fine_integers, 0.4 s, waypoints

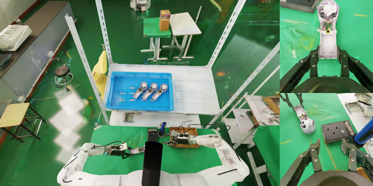R 400 -167 122, 28 73 -63, 94 -32 5, 54. L 329 104 24, 15 -72 -67, -98 -21 0, 40. Camera -78 49 1335, 63 -1 -78, -1 -100 1
40015,-16707,12170,-19998,-14665,-10042,5399,32886,10404,2355,19299,-15642,8543,4041

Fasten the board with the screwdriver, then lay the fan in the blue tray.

43589,-20211,11981,-20287,-11726,-12345,5496,32907,10407,2377,19304,-15655,8545,0
